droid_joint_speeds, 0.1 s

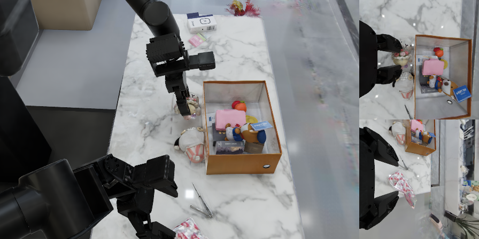R joints 17 -61 16 -129 -80 27 -47, 368 -281 187, 62 0 -78, 0 -100 0, 82. L joints -30 37 -61 -97 105 29 67, 375 131 81, 26 3 -97, 7 -100 -1, 40. Camera 385 -550 911, -3 60 -80, 100 5 0

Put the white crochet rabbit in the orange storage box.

[0.00, 0.00, 0.00, 0.00, 0.00, 0.00, 0.00, 0.00, 0.13, 0.31, 0.17, -0.81, 0.23, -0.13, 0.46, 0.66]
